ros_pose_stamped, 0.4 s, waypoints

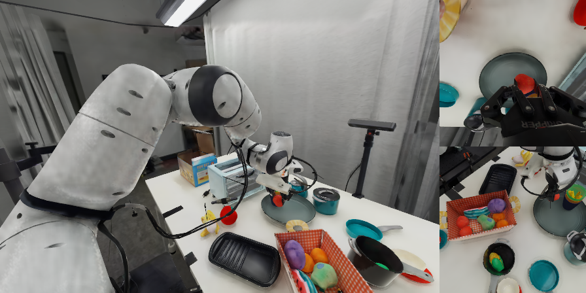R 688 150 96, 13 13 -98, -23 97 10, 42. Camera 110 -280 590, 52 80 -29, 82 -56 -9
pose: {position: {x: 0.6883, y: 0.1503, z: 0.0962}, orientation: {x: -0.112, y: 0.989, z: 0.057, w: 0.073}}
gripper: {position: 0.0418}

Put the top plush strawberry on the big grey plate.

pose: {position: {x: 0.7009, y: 0.1518, z: 0.0510}, orientation: {x: -0.139, y: 0.985, z: 0.068, w: 0.081}}
gripper: {position: 0.0016}
